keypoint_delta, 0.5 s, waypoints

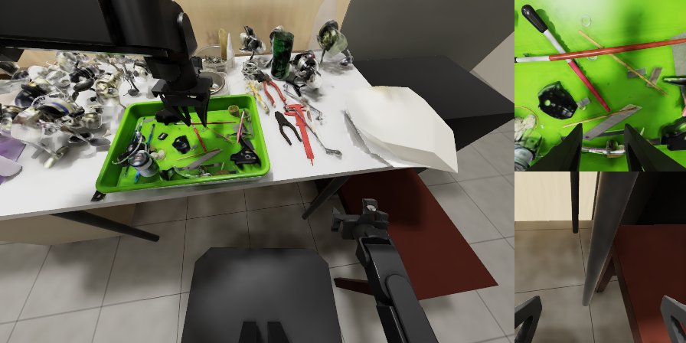R 304 517 161, 12 55 83, 99 -15 -4, 99. L -144 275 301, -1 100 -8, 100 1 -4, 36. Base. Camera 356, 0 86 51, 100 -1 0

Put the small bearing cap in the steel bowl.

R500500500500500500500500500 L512515426497498493506499488 B500500500
